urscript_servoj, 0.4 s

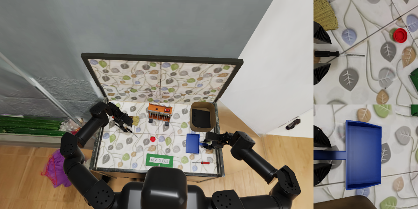R joints -62 -81 83 -114 -24 24 53, 372 -296 34, 4 41 -91, 100 -7 1, 29. L joints -73 53 -84 -78 6 -14 -79, 454 248 46, -20 -28 -94, -82 57 0, 35. Camera 51 26 1262, 44 2 -90, 5 -100 0
servoj([-1.0882, -1.4099, 1.4497, -1.9864, -0.4200, 0.4103, 0.9179]) # right
rq_move(178) # right
servoj([-1.2655, 0.9263, -1.4727, -1.3550, 0.1068, -0.2360, -1.3802]) # left
rq_move(160) # left

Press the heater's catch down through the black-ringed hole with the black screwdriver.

servoj([-1.1311, -1.4522, 1.4172, -2.0527, -0.4413, 0.4614, 0.9713]) # right
rq_move(177) # right
servoj([-1.2366, 0.8938, -1.4857, -1.2886, 0.0941, -0.2661, -1.3490]) # left
rq_move(159) # left
